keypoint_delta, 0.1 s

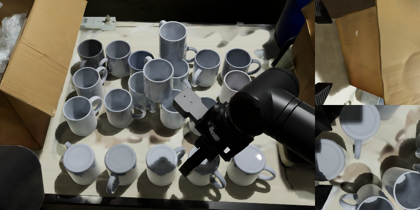R 107 774 327, -12 99 12, 75 1 66, 102. L -535 725 271, 24 58 78, 96 -3 -28, 108. Camera 862, -1 84 54, 100 1 0

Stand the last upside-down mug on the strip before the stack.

R503460500497501498505500503
